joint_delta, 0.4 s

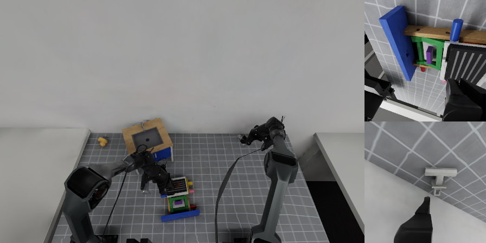R joints -18 141 -115 28 59 108, 530 -384 78, 33 28 -90, -65 76 0, 77. L joints -30 111 -58 -46 47 -98, 240 24 102, -16 -53 -84, 97 7 -23, 8. Camera -78 -27 965, 63 1 -78, 1 -100 0

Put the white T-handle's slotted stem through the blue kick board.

R489524460488513514501 L500500500500500500492
